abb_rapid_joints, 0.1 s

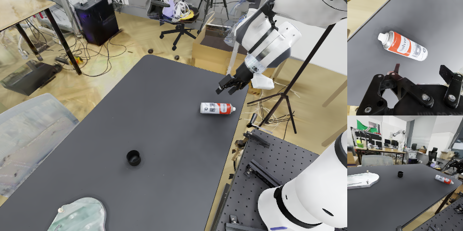R joints -38 12 -16 -138 54 137 -65, 346 -345 120, 41 27 -87, 48 75 46, 87. Camera 247 281 722, 30 -53 -79, -87 -50 0
MoveAbsJ [-38.2,12.5,-16.5,-137.6,54.5,137.1,-64.9], vmax, fine, tool0;
g_MoveTo 87.1;

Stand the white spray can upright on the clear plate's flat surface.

MoveAbsJ [-38.1,10.4,-15.3,-140.9,49.7,142.2,-88.9], vmax, fine, tool0;
g_MoveTo 87.3;
